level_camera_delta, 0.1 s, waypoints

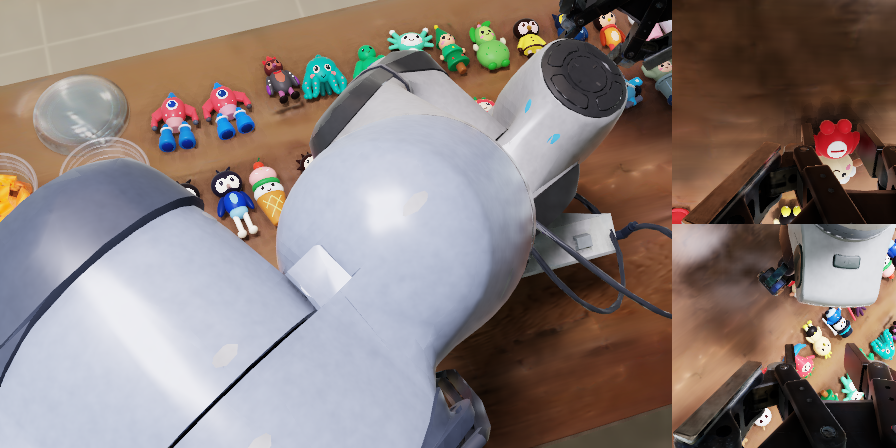R 232 652 550, -44 89 -11, -85 -38 37, 44. L 133 845 474, -14 97 18, -94 -7 -32, 37. Camera 864, 0 87 49, 100 0 0

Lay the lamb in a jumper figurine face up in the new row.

R500500500 L505498503502498498463
